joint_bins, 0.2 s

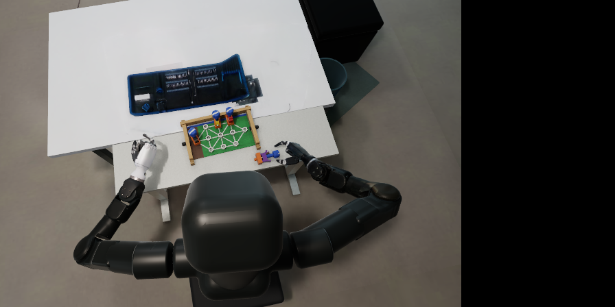R joints -32 -64 72 -10 29 7 -18, 375 -223 28, 5 85 -52, 100 0 9, 56, tips -34 79 169, -36 152 179, -33 94 115, -52 95 113, -70 99 108. L joints -6 54 -26 -20 128 10 -7, 440 329 154, 88 43 -19, 47 -87 17, 35, tips 3 88 164, 5 145 178, 14 99 112, 32 102 111, 50 107 111. Camera 25 -5 1151, 31 -2 -95, -8 -100 -1

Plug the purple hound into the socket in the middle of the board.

129 130 128 129 128 129 126 138 128 128 128 128 128 128 128 128 128 128 128 128 128 128 128 128 128 128 128 128 128 128 122 128 128 128 128 128 128 128 128 128 128 128 128 128 128 128
